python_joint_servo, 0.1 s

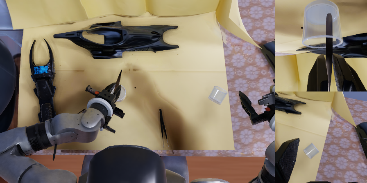R joints -3 -45 -49 -37 -5 82 83, 233 -287 184, 75 29 -60, 33 -94 -4, 82. L joints -36 57 -57 -38 101 -27 -51, 253 53 58, 67 -34 -66, 45 89 0, 8. Camera 101 -8 970, 15 0 -99, 1 -100 0
right.servo_j([-0.057, -0.789, -0.852, -0.654, -0.082, 1.435, 1.448])
right.gripper.move(0.082)
left.servo_j([-0.626, 0.995, -0.996, -0.659, 1.756, -0.478, -0.887])
left.gripper.move(0.008)

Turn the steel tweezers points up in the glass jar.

left.servo_j([-0.611, 0.983, -1.006, -0.654, 1.787, -0.465, -0.883])
left.gripper.move(0.030)
